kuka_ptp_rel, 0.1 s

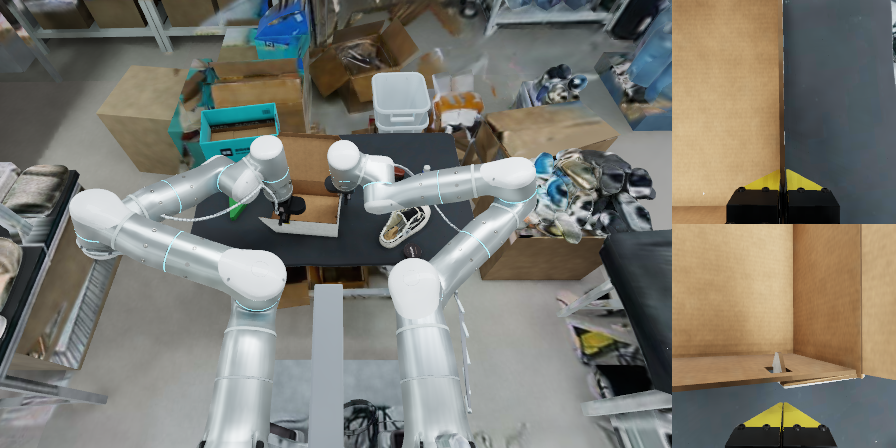R joints -19 53 -8 132 -115 23 96, 766 -42 88, 35 -3 -94, 93 -11 35, 0. L joints 107 76 11 117 82 22 -31, 633 206 87, 0 0 -100, -99 13 0, 3. Camera -117 -18 1266, 53 2 -85, 0 -100 -2

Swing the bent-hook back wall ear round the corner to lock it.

L: GRIP(0.0)
